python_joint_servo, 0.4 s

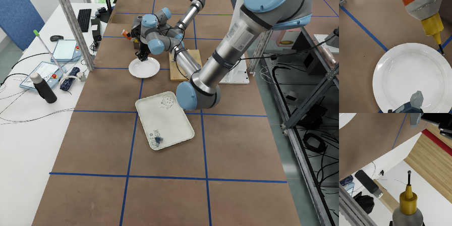R joints 35 -45 66 -3 71 -104, 675 -16 268, 77 61 -16, -33 61 72, 37. L joints -43 -133 -88 -106 -114 -23, 578 82 173, 21 -24 -95, -71 -71 2, 38. Camera 393 1134 1015, 1 -59 -81, -100 -2 0
right.servo_j([0.610, -0.787, 1.160, -0.045, 1.235, -1.820])
right.gripper.move(0.037)
left.servo_j([-0.750, -2.330, -1.541, -1.849, -1.984, -0.401])
left.gripper.move(0.038)

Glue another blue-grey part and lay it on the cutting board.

right.gripper.move(0.000)
left.servo_j([-0.598, -2.331, -1.608, -1.583, -1.991, -1.216])
left.gripper.move(0.000)
